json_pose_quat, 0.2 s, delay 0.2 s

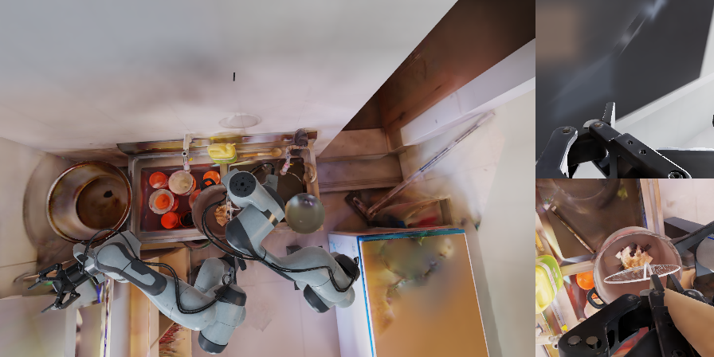R 340 37 597, -7 3 -100, -97 24 8, 11. L 90 757 665, -50 82 28, -84 -53 6, 87. Camera 267 -11 1568, 16 -5 -99, -11 -99 3
{"right": {"position": [0.340, 0.037, 0.597], "rotation": [0.018, 0.615, -0.787, -0.035], "gripper": 0.011}, "left": {"position": [0.090, 0.757, 0.665], "rotation": [0.371, -0.514, 0.309, 0.709], "gripper": 0.087}}

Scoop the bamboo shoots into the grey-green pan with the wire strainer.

{"right": {"rotation": [0.017, 0.614, -0.788, -0.035], "gripper": 0.000}, "left": {"position": [0.078, 0.767, 0.673], "rotation": [0.359, -0.513, 0.305, 0.718], "gripper": 0.088}}
